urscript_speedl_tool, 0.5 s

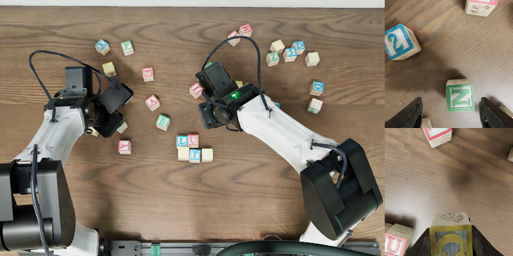R 74 820 332, -10 94 31, 94 -1 34, 30. L -197 843 327, 21 92 32, 76 5 -65, 47. Camera 911, 1 94 33, 100 -2 0

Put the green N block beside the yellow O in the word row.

speedl(in_tool([-0.031, -0.029, -0.011, 0.21, 0.03, -0.68]), a=5) # right
rq_move(196) # right
speedl(in_tool([-0.002, 0.000, 0.002, 0.01, 0.00, -0.04]), a=5) # left
rq_move(128) # left
